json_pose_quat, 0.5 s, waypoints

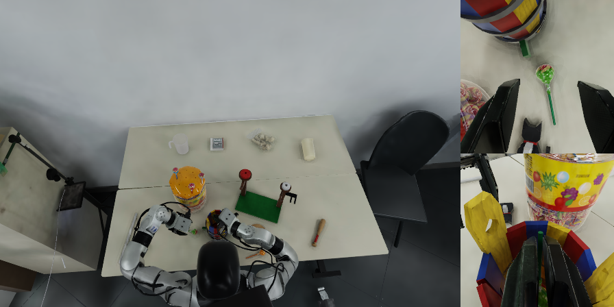R 279 30 141, 55 76 -34, 81 -58 0, 3. L 257 146 93, -7 -54 -84, -89 41 -19, 47. Camera -106 -13 1159, 57 -3 -82, -5 -100 0
{"right": {"position": [0.279, 0.030, 0.141], "rotation": [0.261, -0.730, -0.374, -0.510], "gripper": 0.003}, "left": {"position": [0.257, 0.146, 0.093], "rotation": [0.176, 0.495, -0.821, 0.224], "gripper": 0.047}}

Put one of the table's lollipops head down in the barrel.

{"right": {"position": [0.278, 0.030, 0.142], "rotation": [0.262, -0.728, -0.373, -0.511], "gripper": 0.000}, "left": {"position": [0.271, 0.153, 0.066], "rotation": [0.230, 0.606, -0.741, 0.174]}}
